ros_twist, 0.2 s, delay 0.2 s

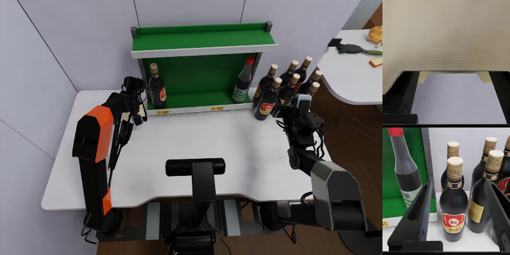R 367 -345 263, 100 -5 0, -5 -100 0, 53. L 478 283 99, 63 34 -70, -48 88 0, 74. Camera -131 23 838, 54 -3 -84, -2 -100 2

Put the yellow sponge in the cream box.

right_twist: {linear: {x: -0.004, y: 0.003, z: -0.002}, angular: {x: 0.02, y: 0.00, z: 0.00}}
right_gripper: {position: 0.054}
left_twist: {linear: {x: -0.014, y: -0.002, z: 0.094}, angular: {x: -0.29, y: -0.28, z: 0.21}}
left_gripper: {position: 0.074}
